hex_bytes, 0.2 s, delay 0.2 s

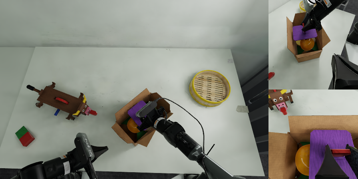R 29 751 232, -46 69 56, 76 -2 65, 30. L -118 630 59, 71 61 37, 47 -2 -88, 0. Camera 943, -1 91 43, 100 2 0

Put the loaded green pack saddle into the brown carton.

7888078528007D77FDFFF800800800800800800FFF
